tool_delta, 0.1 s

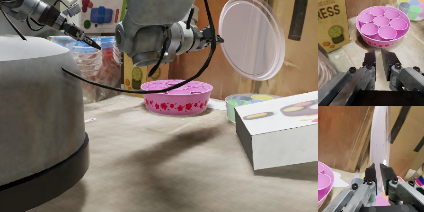R 166 45 839, 69 8 72, 69 -37 -62, 10. L -198 75 998, 79 56 27, 32 0 -95, 11. Camera 291, 0 26 96, 100 -1 0

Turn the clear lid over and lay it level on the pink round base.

R509487490507505518490 L500500500500500500501
